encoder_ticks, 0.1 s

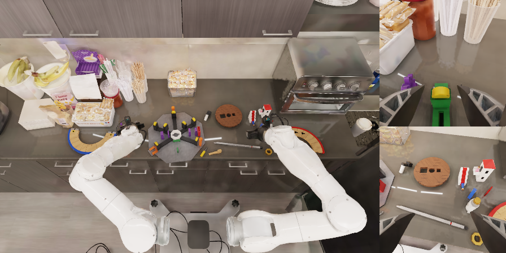R joints -99 22 107 -115 132 46 -26, 471 -296 228, 61 11 -79, 18 -98 0, 78. L joints 154 42 -122 -89 -138 -4 34, 612 384 62, 73 26 -64, 33 -95 -1, 47. Camera -111 26 1234, 51 1 -86, 1 -100 -1
923,2294,3269,739,3555,2571,1747,78,3796,2520,660,1035,475,2002,2432,47

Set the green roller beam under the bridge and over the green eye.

923,2294,3269,739,3555,2571,1747,78,3809,2521,662,1033,479,1988,2430,46
